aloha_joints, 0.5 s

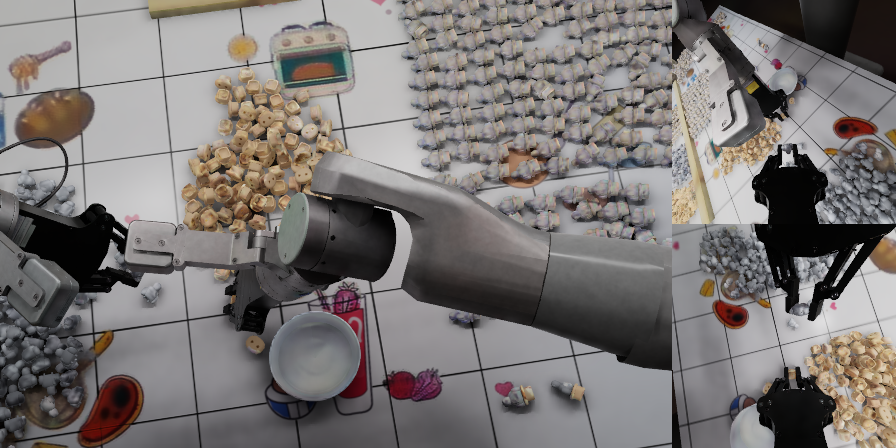R joints 43 3 -75 -77 23 59 21, 347 148 20, 9 43 -90, 98 -22 -1, 13. L joints -68 59 95 -71 -19 -48 -61, 380 241 92, -17 -65 -74, -70 61 -37, 20. Camera 118 75 894, 32 -5 -95, -16 -99 0
[-1.184, 1.036, 1.652, -1.239, -0.327, -0.840, -1.073, 0.28, 0.742, 0.050, -1.312, -1.336, 0.405, 1.034, 0.360, 0.18]

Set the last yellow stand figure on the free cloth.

[-1.208, 0.960, 1.646, -1.171, -0.364, -0.821, -1.112, 0.00, 0.628, 0.217, -1.270, -1.646, 0.356, 0.887, 0.153, 0.00]
